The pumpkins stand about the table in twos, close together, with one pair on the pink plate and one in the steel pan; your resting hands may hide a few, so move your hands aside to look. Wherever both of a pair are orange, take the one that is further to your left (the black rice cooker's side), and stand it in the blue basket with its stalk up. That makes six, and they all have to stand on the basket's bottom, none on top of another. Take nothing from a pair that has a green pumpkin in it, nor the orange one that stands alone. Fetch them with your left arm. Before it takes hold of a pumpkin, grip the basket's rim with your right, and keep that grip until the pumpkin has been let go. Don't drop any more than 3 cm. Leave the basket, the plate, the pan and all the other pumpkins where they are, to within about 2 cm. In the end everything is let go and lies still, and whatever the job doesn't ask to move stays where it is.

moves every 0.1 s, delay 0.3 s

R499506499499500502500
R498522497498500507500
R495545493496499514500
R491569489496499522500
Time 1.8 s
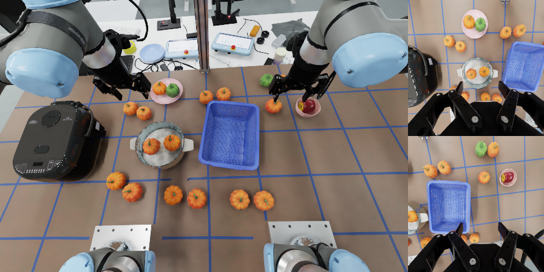C564 R562619335507600500599494491087 L432612337502599510600498500088

R486588483496500531500
R481598477498501538500
R476599473501502542500
R473593470504504544500
R472580471508506543500
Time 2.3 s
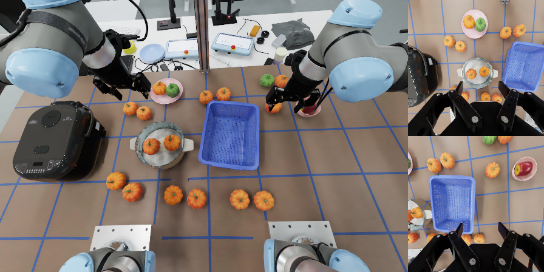C564 R559638332486599496599514492087 L432612337502599510600498500088

R473564473510507540500
R476547477511508534500
R482531483509507525500
R488518490507505516500
R493509494504503509500
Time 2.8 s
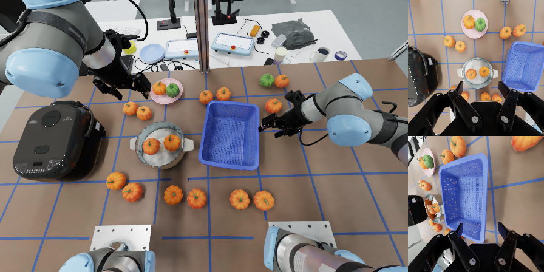C564 R551663323445583502583555489087 L432612337502599510600498500088

R497504498503502505500
R499502499
hold
hold
hold
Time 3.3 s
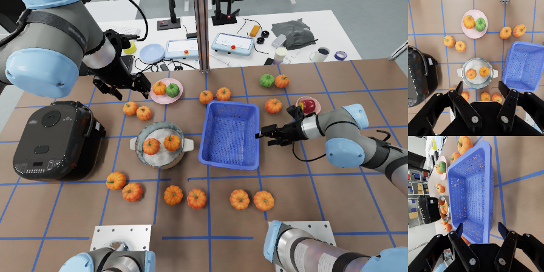C564 R548668321434574509574567489087 L432612337502599510600498500088

hold
hold
hold
R500504500500499499469
R500508500500499499469
R499511500499499499469
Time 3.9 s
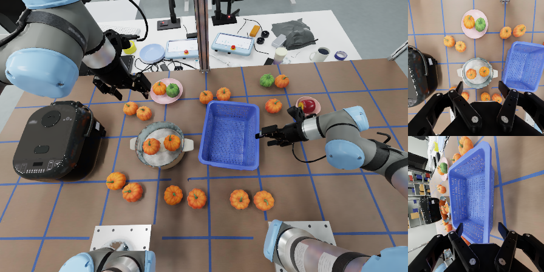C564 R548668321433574510573567489087 L432612337502599510600498500088

R499514500
R498514500499500500481
R498514500
R498513500
R498512500
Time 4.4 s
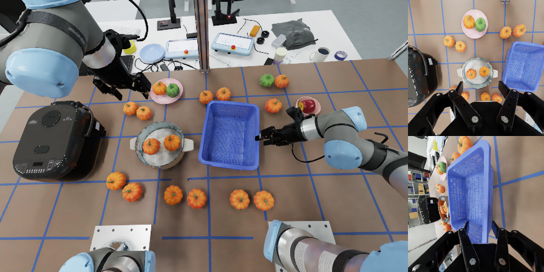C564 R548670321434574510574567490058 L432612337502599510600498500088

R497511500
R497510500
R497509499
R497508499
R498508499
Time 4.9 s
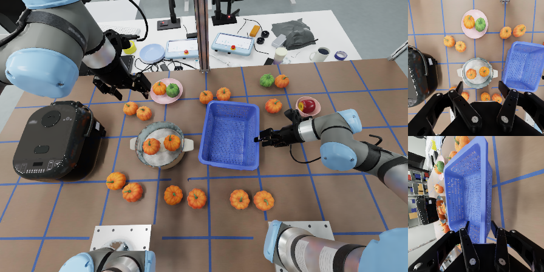C564 R548674321434574510574567490056 L432612337502599510600498500088

R498507500
R498506500
R497505500
R497505500
R497505500
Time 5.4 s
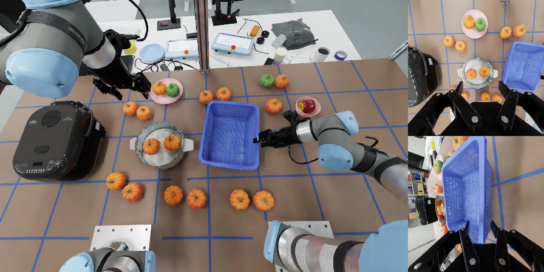C564 R547676321434574510574567490056 L432612337502599510600498500088

R497505500
R497505500
R497504500
R497504500
R497504500
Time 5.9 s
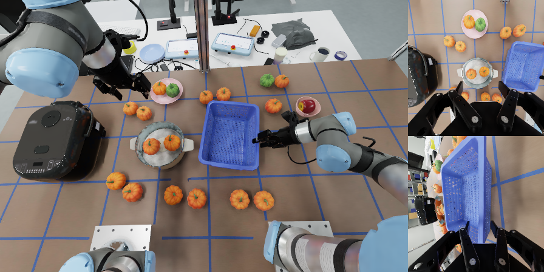C564 R547677321434574510574567490056 L432612337502599510600498500088

R497504499
R497505499
R498504499
R498503500
R499502500
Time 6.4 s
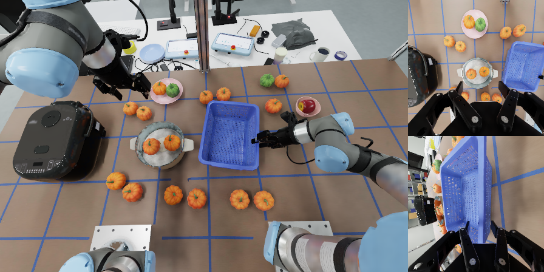C564 R546678321434574510574567490056 L432612337502599510600498500088

R499502500
hold
hold
hold
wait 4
R500499500500500500460
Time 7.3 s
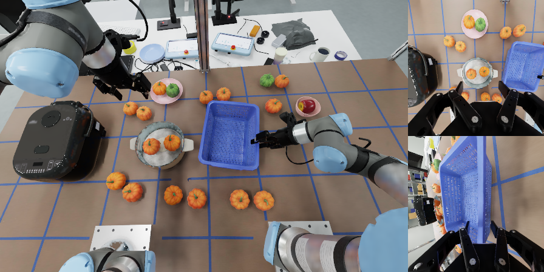C564 R545679321434574509574567489056 L432612337502599510600498500088

R500499500500500500460
R500499500500500500460
hold
R500499500500500500460
R500499500500500500470
R500500500500500500483
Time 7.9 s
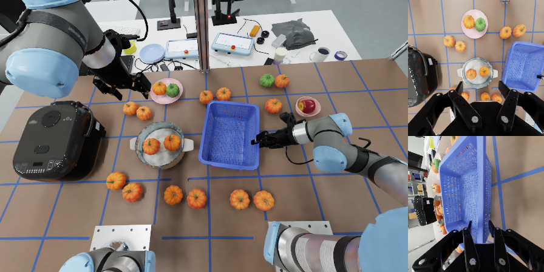C564 R545679321434574509574567489030 L432612337502599510600498500088

R500500500500500500483
R500500500500500500484
R500500500500500500485
R500500500500500500486
R500500500500500500486
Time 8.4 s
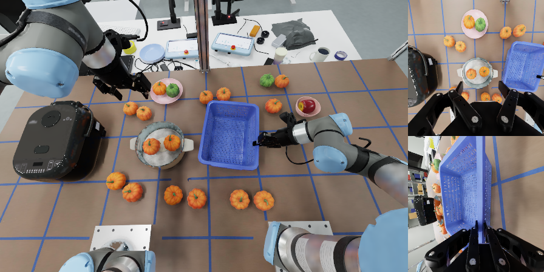C564 R545679321434574509573567489014 L432612337502599510600498500088

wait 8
L499505500500502500500
L496517500499506501500
L491536499498512502500
L485557497498519502500
L480577493497526503500
L477593487496531503500
L475603479495535503500
L475607472495537503500
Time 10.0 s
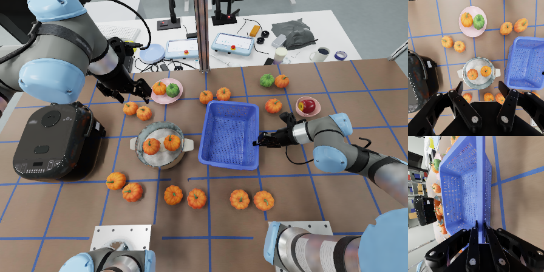C564 R545679321434574509573567489014 L430621337502600508599499489088

L476604466495536503500
L479594463495534502500
L483579465496529502500
L487559471497522501500
L492539480498514500500
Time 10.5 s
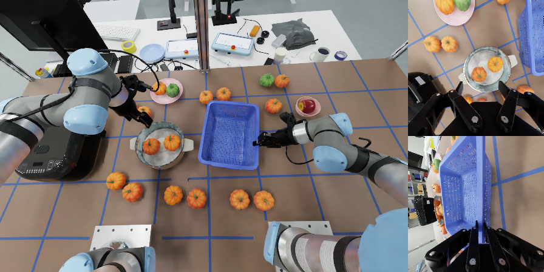C564 R545679321434574509573567489014 L424649331501600504590501457088

L495523488499508500500
L497512494499504500500
L499506497
L499503499
hold
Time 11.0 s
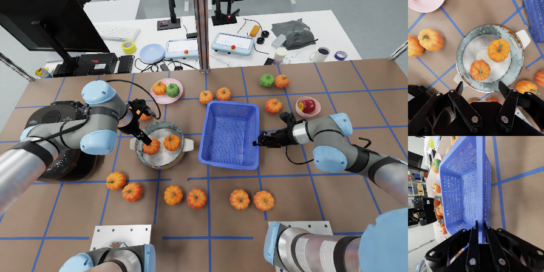C564 R545679321434574509573567489014 L420666323500600501579500439088

hold
hold
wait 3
L503504502500499500460
L505508504500498500460
L506508504500498500460
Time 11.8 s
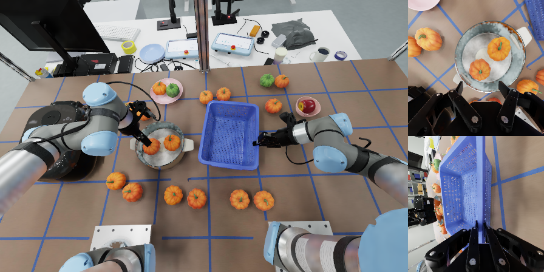C564 R545679321434574509573567489014 L420667323500600500578500438088

L507511504
L507512504500498500460
L506512504500498500471
L505513503500498500481
L504513503500498500481
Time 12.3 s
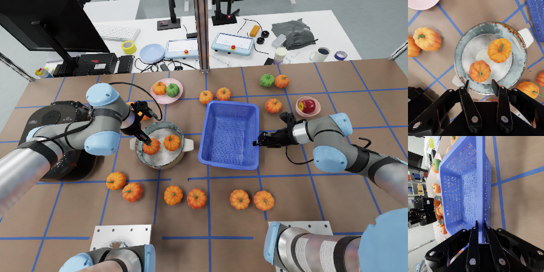C564 R545679321434574509573567489014 L421669324500600500579500439053

L504512502500498500493
L503511502
L503510501
L502510501
L502509500500499500500
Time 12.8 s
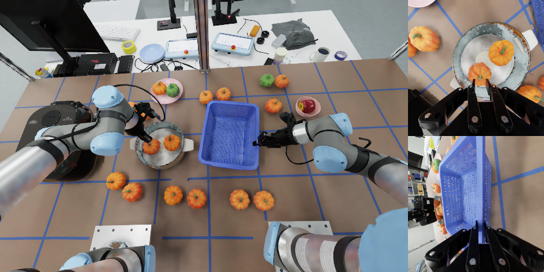C564 R545679321434574509573567489014 L422673325500600500581500441029

L501509500
L501508500
L501507500
L501506500
L501505500
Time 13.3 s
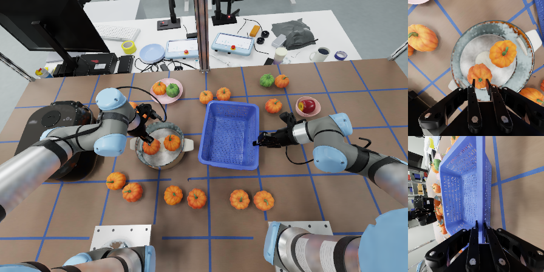C564 R545679321434574509573567489014 L422676325500600500581500442029

L501505500
L501504500
L501504499
L501504499
L501504499
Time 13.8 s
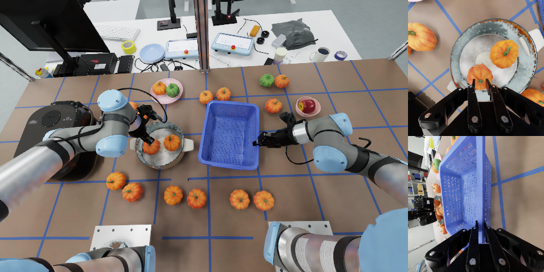C564 R545679321434574509573567489014 L422677325500600500582500442029

L501504500
L501504500
L501504500
L501504500
L501504500
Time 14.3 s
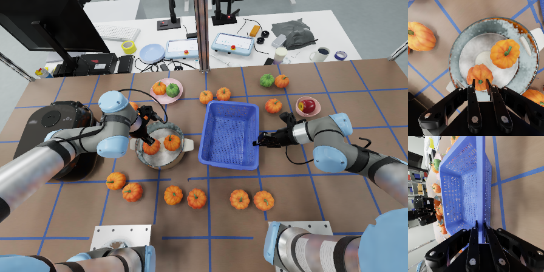C564 R545679321434574509573567489014 L422679325500600500582500442029

L501504500
L501503500
hold
hold
hold
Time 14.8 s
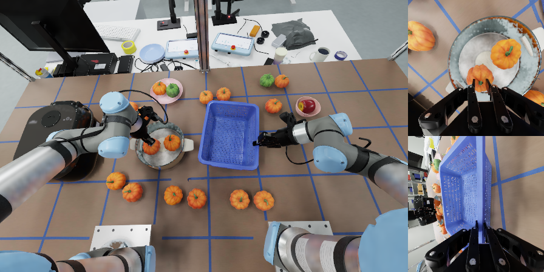C564 R545679321434574509573567489014 L422680325500600500582500442029

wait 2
L500500499500499500471
L500500499500499500471
L500499500500499500471
hold
L499499500500500500485
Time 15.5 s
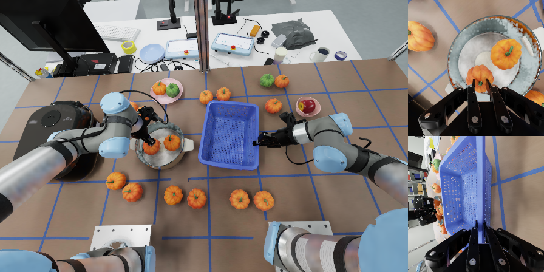C564 R545679321434574509573567489014 L423680325500600500582500442029

L500499499500500500493
L500479499500500500494
L500460500500500500494
L502442501
L504430503
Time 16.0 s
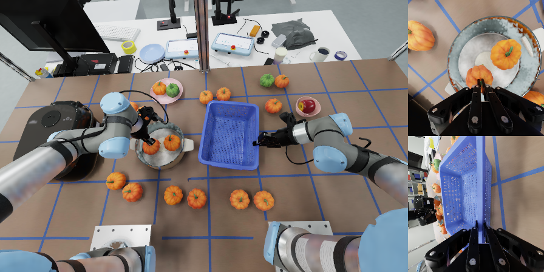C564 R545679321434574509573567489014 L423680325500600500582500443006

L517429506
L529432509
L527449508
L521465506
L512479504
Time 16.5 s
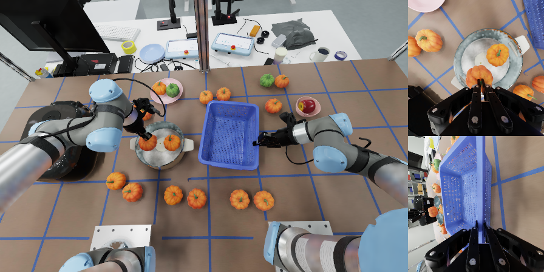C564 R545679321434574509573567489014 L425662325500600500582500443006

L506488502
L502494502
hold
L498502500
L497504500
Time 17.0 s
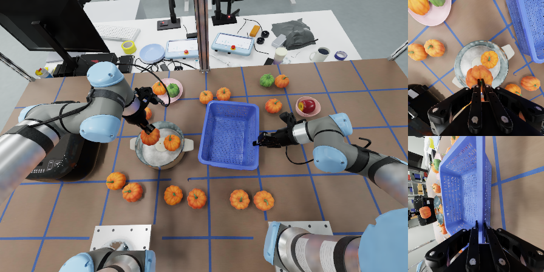C564 R545679321434574509573567489014 L431653327500600500582500443006

L497504500
L498504499
L498503499
L499502499
hold
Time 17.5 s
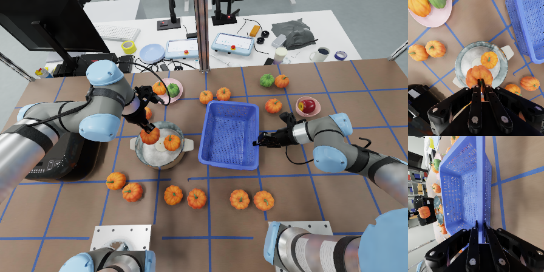C564 R545679321434574509573567489014 L430653327500600500582500443006

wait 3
L504498504500502500495
L513495513500507500495
L528490527500514500495
L547486543500522500495
L569483557500531500495
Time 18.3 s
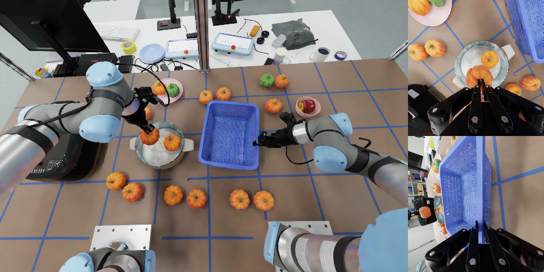C564 R545679321434574509573567489014 L430654327500600500581500442006

L592482567500538500495
L614484571500545500495
L594489555500536500495
L609493551500539500495
L623498545500542500495
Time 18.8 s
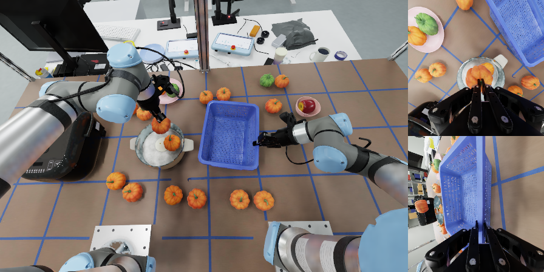C564 R545679321434574509573567489014 L449649343500600500562500421006

L601500533500534500495
L617504528500538500495
L627509520500540500495
L603509513500532500495
L612513506500534500495
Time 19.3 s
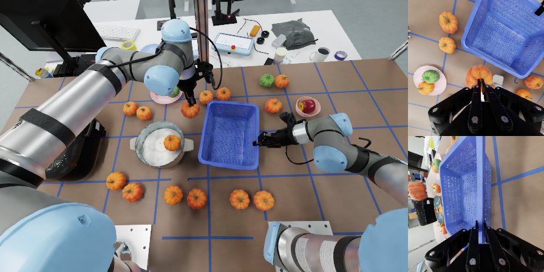C564 R545679321434574509573567489014 L481647357500600500526500403006

L612516497500534500495
L612517491500534500495
L602517487500531500495
L580515487500524500495
L553511490500516500495
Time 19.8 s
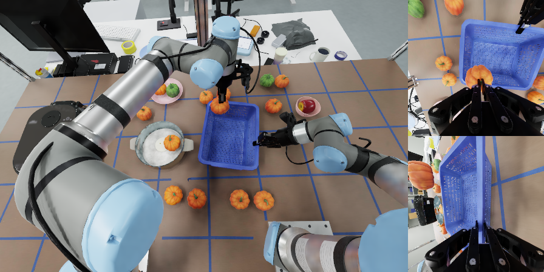C564 R545679321434574509573567489014 L512650360500600500493500400006

L531507493500509500495
L516504496500505500495
L508502498
L504501499
L503501499
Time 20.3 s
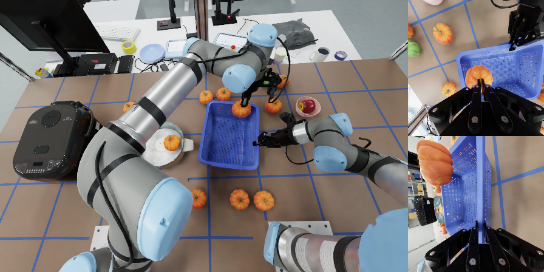C564 R545679321434574509573567489014 L534654357500600500470500405006

hold
hold
hold
hold
hold
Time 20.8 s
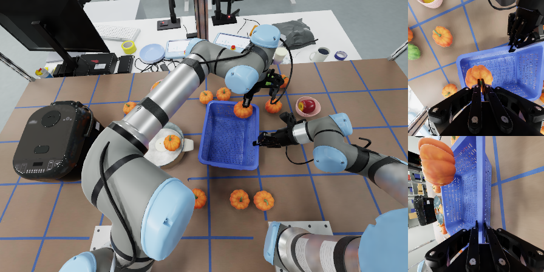C564 R545679321434574509573567489014 L535654357500600500469500405005

hold
L499506500
L500512499
L500517499
L501521498
L501518498
L501520498
L500521499
L500523499
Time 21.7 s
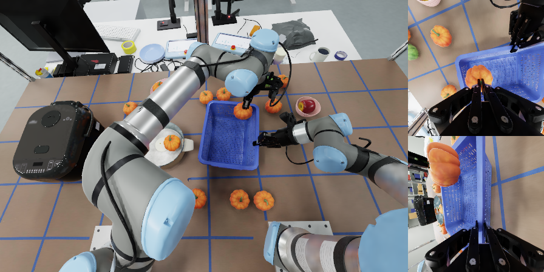C564 R545679321434574509573567489014 L535658357500600500469500405005

L500524499
L500520499
L500520499
L500521499
L500522499
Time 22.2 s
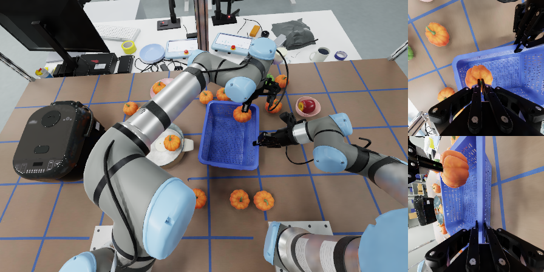C564 R545679321434574509573567489014 L535664356500600500469500405005

L500524500
L500520500
L500519500
L500518500
L500518500
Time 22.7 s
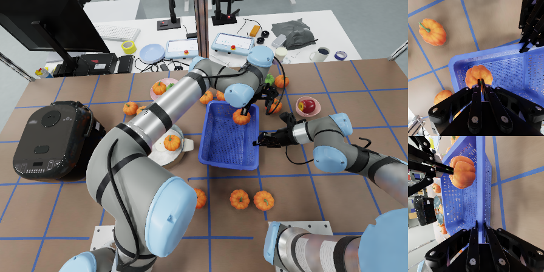C564 R545679321434574509573567489014 L535670356500600500469500405005

L500518500
L500517500
L500516500
L500513499
L500512499
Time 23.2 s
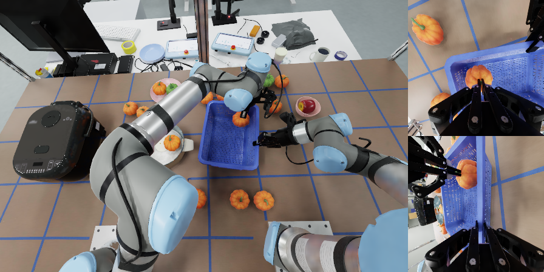C564 R545679321434574509573567489014 L536675356500600500469500405005

L500511499
L500510500
L500510500
L500509500
L499509500
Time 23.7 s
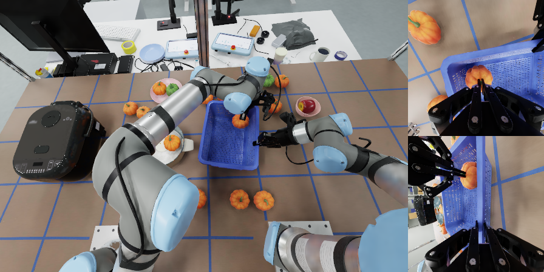C564 R545679321434574509573567489014 L536679356500600500469500405005

L499508500
L499507500
L499506500
L499506500
L499506500
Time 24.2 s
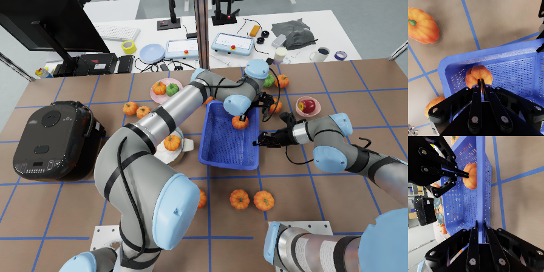C564 R545679321434574509573567489014 L536681356500600500469500405005

L500506500
L500505500
L500505500
L499505500
L499505500
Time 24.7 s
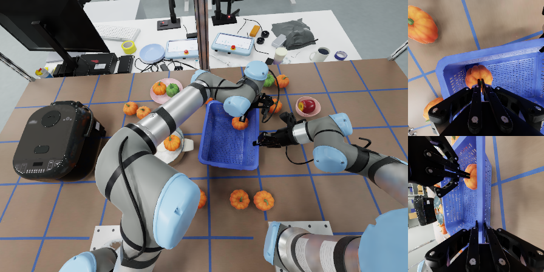C564 R545679321434574509573567489014 L536683356500600500469500405005

L499505500
L499505500
L499505500
L499504500
L499503500
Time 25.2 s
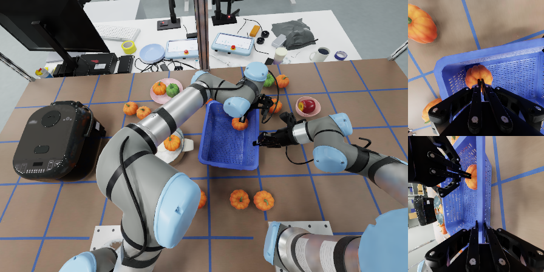C564 R545679321434574509573567489014 L536684356500600500469500405005

L500502500
hold
hold
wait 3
L500500500500500500525
L500500500500500500525
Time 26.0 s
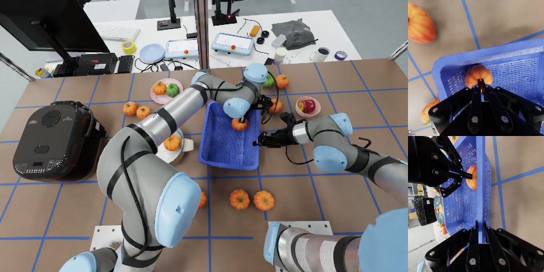C564 R545679321434574509573567489014 L536685356500600500469500405005

L500500500500500500525
L500500500500500500525
L499482501500500500512
L498465502
L491450508
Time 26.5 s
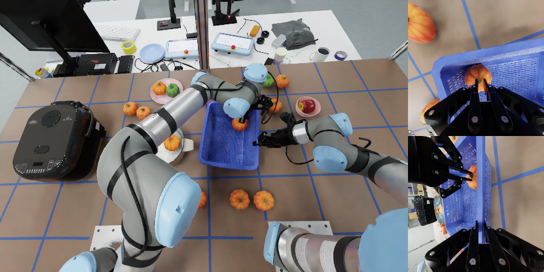C564 R545679321434574509573567489014 L536685356500600500469500405030

L485438515
L476439524
L469441530
L474456525
L481469518
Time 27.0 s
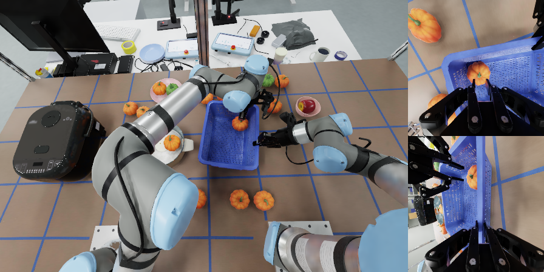C564 R545679321434574509573567489014 L533674358500600499469499405029

L489481511
L494488506
L497492503
L499494501
L500497500
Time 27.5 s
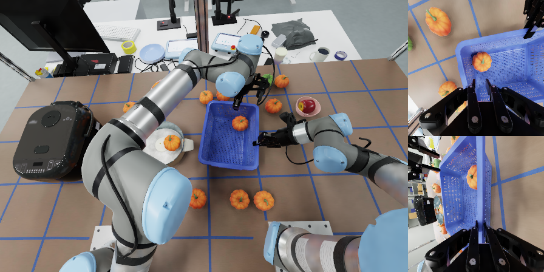C564 R545679321434574509573567489014 L527665364500600499469499405029

hold
hold
L501502499
L501502499
L501502499
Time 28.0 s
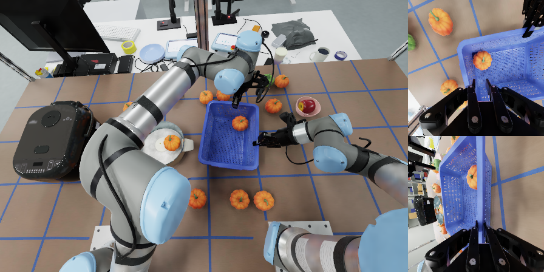C564 R545679321434574509573567489014 L526663365500600500469500405029

L501502499
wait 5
L477506529
L421518589500501500500
L422517588
L432514574
L392522599500502500500
L413518577
L398521583
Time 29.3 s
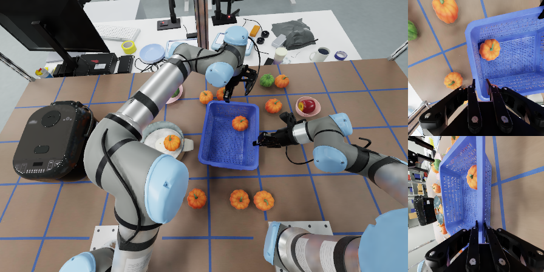C564 R545679321434574509573567489014 L513666381500600500468500405029

L423515559
L447511539
L468506522
L484503511
L492501505
